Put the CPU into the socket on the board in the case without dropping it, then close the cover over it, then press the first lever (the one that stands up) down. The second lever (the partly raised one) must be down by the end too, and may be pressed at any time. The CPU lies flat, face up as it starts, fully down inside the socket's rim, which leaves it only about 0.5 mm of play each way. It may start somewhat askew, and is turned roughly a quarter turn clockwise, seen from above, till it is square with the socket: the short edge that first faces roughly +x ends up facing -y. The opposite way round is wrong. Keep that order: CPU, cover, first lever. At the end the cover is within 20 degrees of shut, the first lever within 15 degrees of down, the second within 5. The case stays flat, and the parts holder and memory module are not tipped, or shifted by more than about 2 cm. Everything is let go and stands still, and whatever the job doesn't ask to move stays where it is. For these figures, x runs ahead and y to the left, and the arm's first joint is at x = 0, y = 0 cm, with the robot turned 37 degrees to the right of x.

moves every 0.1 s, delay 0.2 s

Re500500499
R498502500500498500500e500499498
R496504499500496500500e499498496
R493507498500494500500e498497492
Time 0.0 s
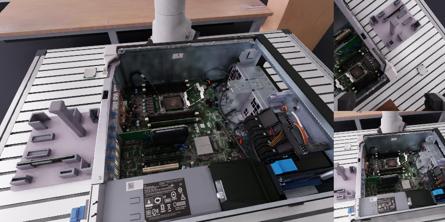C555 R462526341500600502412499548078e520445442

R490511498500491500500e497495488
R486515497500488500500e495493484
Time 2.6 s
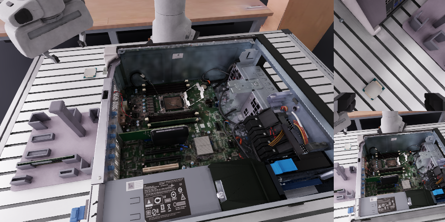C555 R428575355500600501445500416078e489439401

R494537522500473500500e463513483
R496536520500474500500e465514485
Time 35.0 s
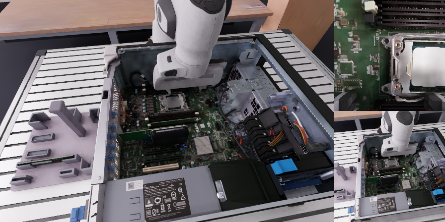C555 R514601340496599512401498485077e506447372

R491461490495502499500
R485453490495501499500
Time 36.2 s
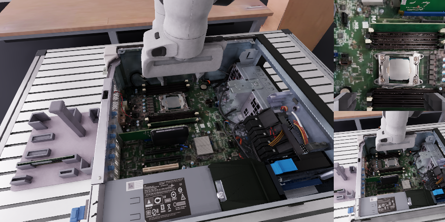C555 R509584334500600506401500486077e505439395

R500497501
hold
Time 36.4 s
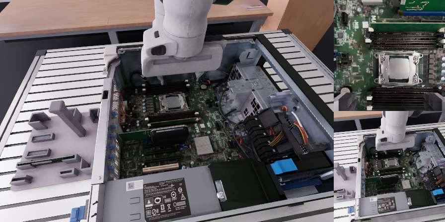C555 R509584335500600505401500486077e505439396

hold
hold
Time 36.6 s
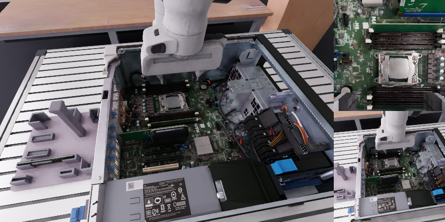C555 R509583335499600505401500486077e506438397

hold
hold
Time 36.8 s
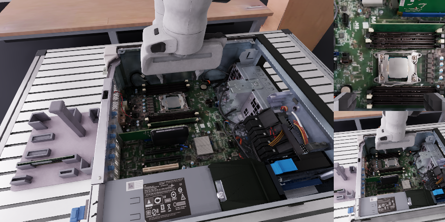C555 R509583335499600505401500486077e506438397

hold
hold
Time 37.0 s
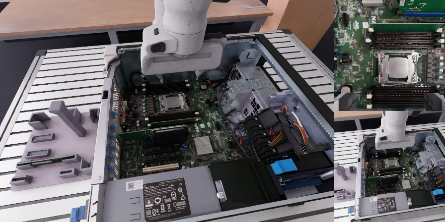C555 R509583335499600505401500486077e506438397

hold
hold
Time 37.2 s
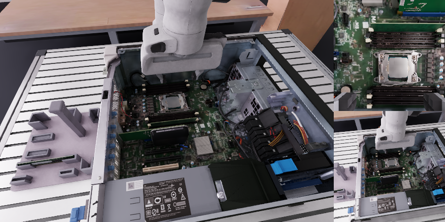C555 R509583335499600505401500486077e506438397

hold
hold
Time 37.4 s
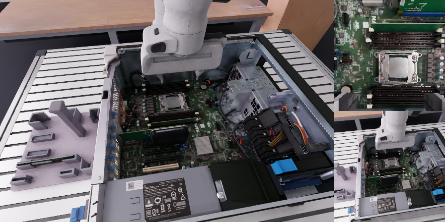C555 R509583335499600505401500486077e506438397

hold
hold
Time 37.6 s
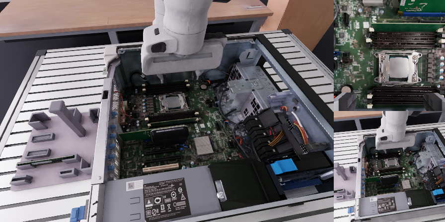C555 R509583335499600505401500486077e506438397

hold
hold
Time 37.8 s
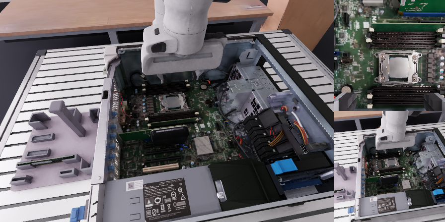C555 R509583335499600505401500486077e506438397

hold
hold
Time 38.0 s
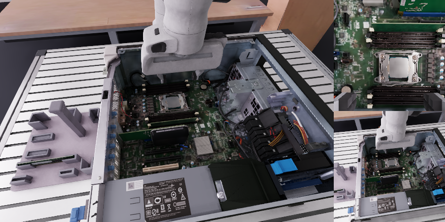C555 R509583335499600505401500486077e506438397

done
